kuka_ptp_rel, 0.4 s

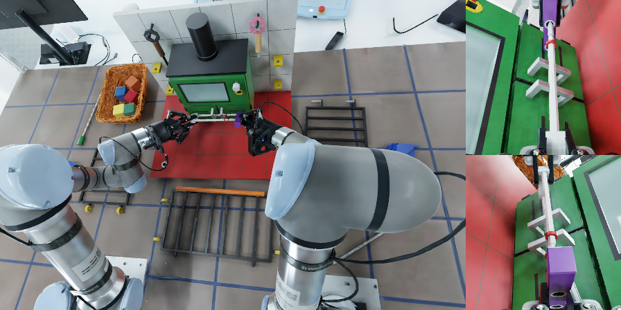R joints 86 -54 124 -219 -39 -90, 602 -76 147, 60 73 -34, 53 -4 85, 18. L joints -83 -125 -126 34 38 97, 604 104 144, 60 -71 -37, -53 -1 -85, 17. Camera 160 -198 895, 37 18 -91, 7 -98 -16

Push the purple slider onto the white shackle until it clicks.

R: PTP_REL {A1 1.18, A2 0.28, A3 -0.48, A4 -0.50, A5 -1.02, A6 0.91}
R: GRIP(0.0)
L: GRIP(0.0)
